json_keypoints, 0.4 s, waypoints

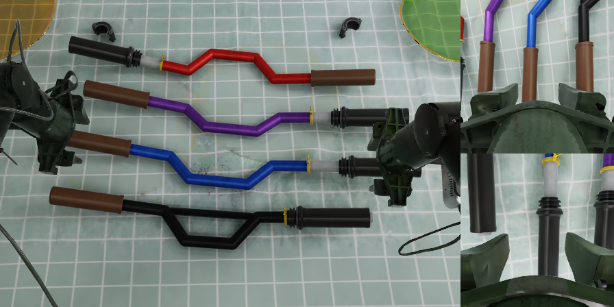R 330 -232 109, 19 10 -98, 98 -5 18, 59. L 384 250 107, 18 -16 -97, -97 11 -20, 59. Camera 0 8 858, 43 -1 -90, -1 -100 1
{"right": {"points": [308.0, -244.7, 226.7, 291.4, -230.1, 102.2, 369.4, -234.3, 116.7]}, "left": {"points": [363.2, 268.8, 223.4, 345.7, 254.0, 99.1, 423.0, 245.1, 114.6]}}

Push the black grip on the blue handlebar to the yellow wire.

{"right": {"points": [321.8, -260.5, 216.6, 306.9, -245.9, 91.9, 385.2, -250.3, 107.6]}, "left": {"points": [382.1, 269.2, 208.6, 364.1, 257.3, 83.9, 442.1, 246.2, 99.6]}}
